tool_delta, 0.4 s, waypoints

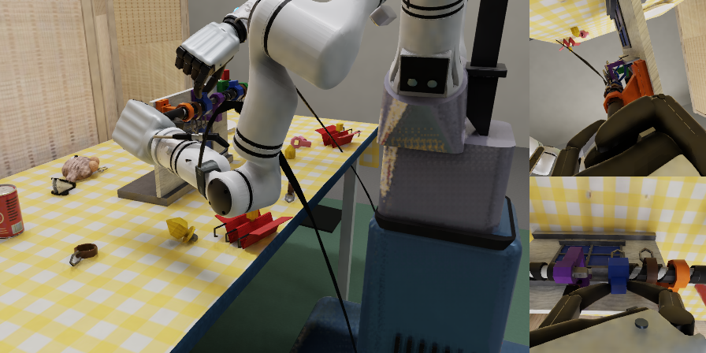R -127 177 927, -26 96 12, -37 2 -93, 15, tips -7 80 131, -5 121 138, -14 89 85, -32 88 81, -51 93 79. L -172 196 811, 32 2 95, -90 -31 31, 22, tips 13 73 133, 16 119 139, 20 86 84, 37 87 77, 55 94 72. Camera 391, 0 35 93, 100 0 0

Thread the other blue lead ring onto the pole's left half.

R502522497498500499485t500499500i500500500m500500500l500500500 L497493515505497500478t500500500l500500500
